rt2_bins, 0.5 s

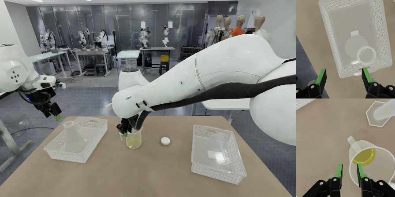R 485 77 115, 11 13 -99, 83 -56 2, 28. L 486 435 211, 19 -7 -98, -37 -93 -1, 69. Camera -74 -36 591, 90 1 -45, 1 -100 -1

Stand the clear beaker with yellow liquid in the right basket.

0 129 129 118 128 128 129 171 128 128 128 128 128 128 48
